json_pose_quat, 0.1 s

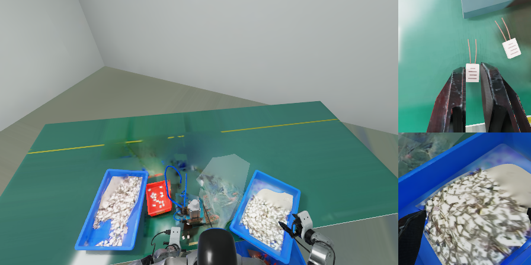R 205 -366 217, 72 37 -59, 39 -91 -9, 82. L 138 167 17, 46 -1 -89, -2 -100 0, 9. Camera -49 69 1094, 67 -1 -74, 1 -100 2
{"right": {"position": [0.205, -0.366, 0.217], "rotation": [0.130, -0.878, -0.161, -0.432], "gripper": 0.082}, "left": {"position": [0.138, 0.167, 0.017], "rotation": [0.003, 0.972, -0.010, 0.236], "gripper": 0.009}}

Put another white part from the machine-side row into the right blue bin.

{"right": {"position": [0.205, -0.365, 0.217], "rotation": [0.130, -0.878, -0.161, -0.433]}, "left": {"position": [0.142, 0.151, 0.033], "rotation": [0.052, 0.952, -0.088, 0.288], "gripper": 0.000}}
